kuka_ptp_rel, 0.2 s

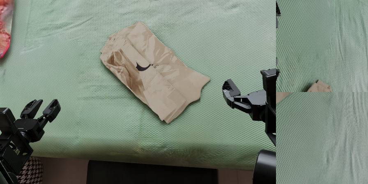R joints 31 -8 -23 -130 -2 40 34, 365 -342 160, 78 19 -59, 24 -97 0, 82. L joints 44 1 15 -133 5 30 -12, 308 305 131, 81 0 -59, 0 -100 0, 46. Camera 132 -197 853, 26 23 -94, 3 -97 -23

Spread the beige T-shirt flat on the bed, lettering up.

L: PTP_REL {A1 -2.42, A2 0.04, A3 -12.61, A4 2.39, A5 1.72, A6 -0.75, A7 19.24}
L: GRIP(45.0)
